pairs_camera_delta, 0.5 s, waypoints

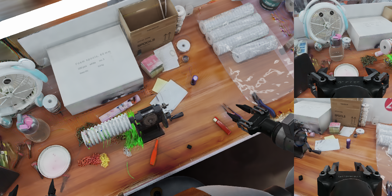R 296 41 935, -51 -34 79, 76 -62 22, 42. L -330 248 811, -12 -54 83, 99 -15 4, 102. Camera 1018, 0 -35 -94

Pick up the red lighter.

R: position x=+12 y=+83 z=+66 rotation rx=-5.2 ry=+3.6 rz=-0.6 grip=-1
